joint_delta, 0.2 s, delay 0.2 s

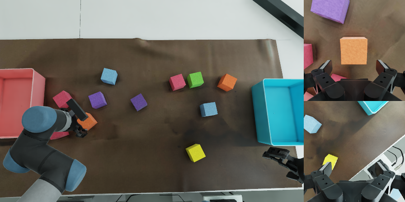R joints -204 -113 97 -72 -91 17, 326 -413 332, -4 1 -100, -67 -74 2, 85. L joints -208 -82 121 -129 -90 21, 473 310 108, 0 0 -100, -75 -66 0, 85. Camera 433 4 872, 18 -3 -98, -1 -100 3

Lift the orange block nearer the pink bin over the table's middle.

L500514508481500500500
